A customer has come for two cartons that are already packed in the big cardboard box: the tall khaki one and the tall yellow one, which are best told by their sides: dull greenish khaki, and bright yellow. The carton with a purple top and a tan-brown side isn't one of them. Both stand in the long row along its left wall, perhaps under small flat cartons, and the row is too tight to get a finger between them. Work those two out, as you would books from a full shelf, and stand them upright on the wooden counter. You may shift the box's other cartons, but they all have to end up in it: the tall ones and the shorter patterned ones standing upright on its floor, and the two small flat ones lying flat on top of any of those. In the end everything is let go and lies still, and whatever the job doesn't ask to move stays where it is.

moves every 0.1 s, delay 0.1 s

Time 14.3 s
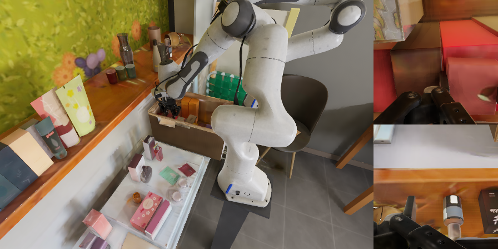C542 R535585550454586522460502408088e667545475 L477683467500600500590500456044e554543421

L496501502
L496501502
L496501502
L496501502
L496501501
L497501501
L498501500
hold
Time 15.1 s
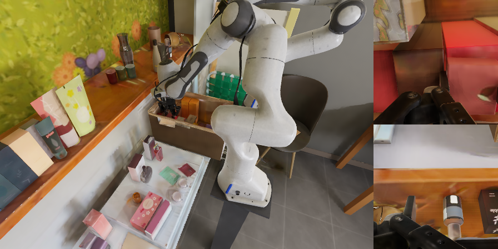C542 R535585550454586522460502408088e667545475 L476683468500600500590500456044e553544422

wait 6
L499501500500500500526
L500500500500500500526
L500499500500500500526
L500497500500500500519
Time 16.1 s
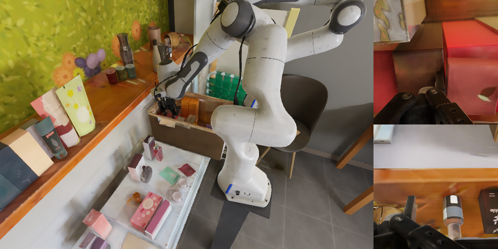C542 R535585550454586522460502408088e667545475 L476683468500600500590500456055e553544422

L500485501500500500510
L501472501
L504466499498506499465
L510463497496512498465
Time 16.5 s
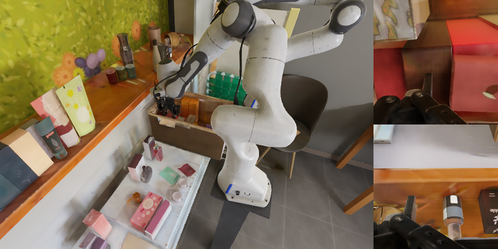C542 R535585550454586522460502408088e667545475 L474682468499600500589501455068e554544422

L516470496495518496469
L518478495494522496479
L518484493494524495488
L516487492493524495500
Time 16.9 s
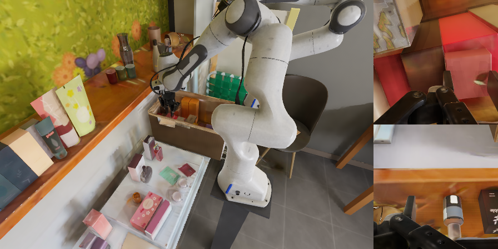C542 R535585550454586522460502408088e667545475 L476676468500600495580497440036e556541419

L516488491493525496500
L515488492493525496500
L516488492493525496500
L516488492492525496500
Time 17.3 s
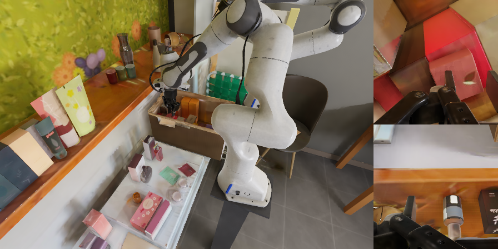C542 R535585550454586522460502408088e667545475 L479675467500599488562491422035e557541419

L515488492492526496500
L515488493492526496500
L515488493493526495500
L515489493493525495500
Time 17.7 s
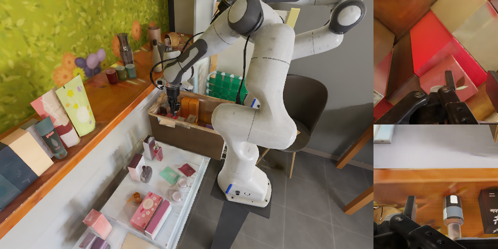C542 R535585550454586522460502408088e667545475 L482675466498598481539483410035e558541419

L515489492492525496500
L515489492492525496500
L516490493492526496500
L516490493492526496500
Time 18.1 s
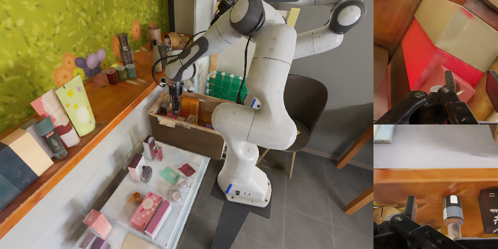C542 R535585550454586522460502408088e667545475 L484674465495597474514475404035e560541419

L515491493492526496500
L515491492492525496500
L515493492492525496500
L515494491492525496500
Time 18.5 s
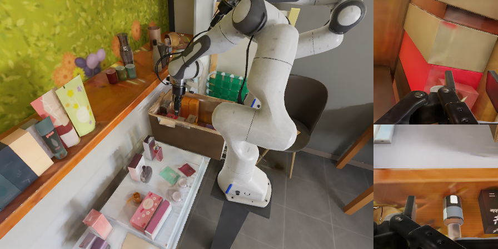C542 R535585550454586522460502408088e667545475 L487674465490595469488468406035e562541418

L514499491494520496500
L511502490496513497500
L508503490497508498500
L505504491498506499500
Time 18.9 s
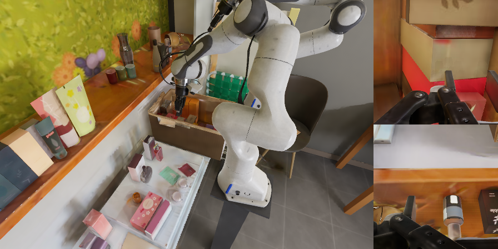C542 R535585550454586522460502408088e667545475 L490675465487593466470464411035e564541418

L503505493498505500500
L502506495499505500500
L502505496499505500500
L501503496500503500500
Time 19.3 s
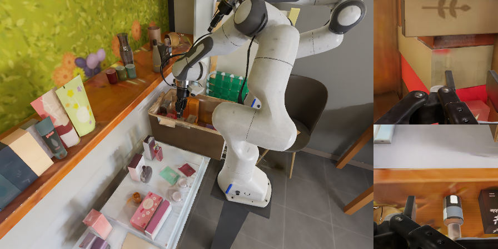C542 R535585550454586522460502408088e667545475 L491677464487593465466462414035e564542419

L501500496
L500497497
L501496498
L501496498
